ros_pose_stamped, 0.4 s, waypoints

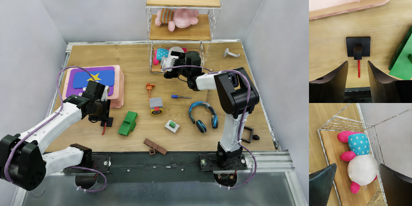R 495 -94 123, 71 65 -27, 57 -30 77, 82. L 201 240 67, 38 -3 -92, -10 -100 -1, 36. Camera -167 -19 861, 49 2 -87, -1 -100 -2
right_pose: {position: {x: 0.4954, y: -0.0943, z: 0.1235}, orientation: {x: 0.538, y: 0.588, z: 0.601, w: 0.055}}
right_gripper: {position: 0.0816}
left_pose: {position: {x: 0.2013, y: 0.2404, z: 0.0670}, orientation: {x: 0.979, y: -0.048, z: 0.197, w: 0.004}}
left_gripper: {position: 0.0357}

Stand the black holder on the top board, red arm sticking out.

right_pose: {position: {x: 0.4956, y: -0.0944, z: 0.1235}, orientation: {x: 0.538, y: 0.588, z: 0.602, w: 0.055}}
right_gripper: {position: 0.0818}
left_pose: {position: {x: 0.2146, y: 0.2390, z: 0.0396}, orientation: {x: 0.978, y: -0.041, z: 0.206, w: 0.010}}
left_gripper: {position: 0.0351}
